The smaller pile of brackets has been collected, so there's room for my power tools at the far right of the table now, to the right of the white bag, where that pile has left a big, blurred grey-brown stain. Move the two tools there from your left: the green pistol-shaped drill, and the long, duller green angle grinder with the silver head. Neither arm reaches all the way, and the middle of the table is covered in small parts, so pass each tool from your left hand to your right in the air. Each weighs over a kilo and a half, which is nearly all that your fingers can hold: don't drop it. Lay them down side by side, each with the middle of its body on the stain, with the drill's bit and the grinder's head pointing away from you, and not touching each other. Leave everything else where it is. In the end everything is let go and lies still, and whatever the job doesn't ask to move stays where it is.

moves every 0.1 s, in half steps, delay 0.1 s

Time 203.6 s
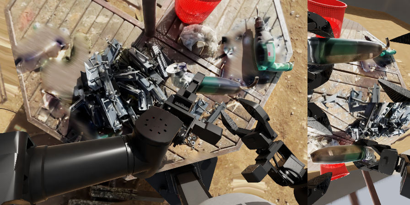C587 R564622260444526578515410540091e659563159 L545630277556561556487574433062e444540218

R484498513504496495500 L503492514
R485500511503496497500 L503490514
R485500511503496497500 L503490514
R486500507502496496500 L502490510
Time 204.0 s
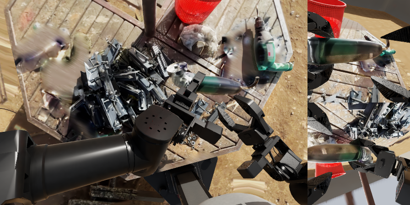C587 R561622262442526577511408539091e658566162 L545629278556561556487574434062e444540218

R489498506502496496500 L501494507
R493498506 L501498503
R493498506503498497500
R491500507
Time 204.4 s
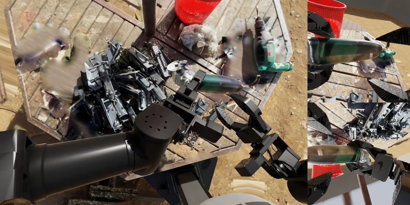C587 R559622263441526576508408537091e658567163 L546629279556560557487574434062e444540218

R493500506
R497500503
hold
hold
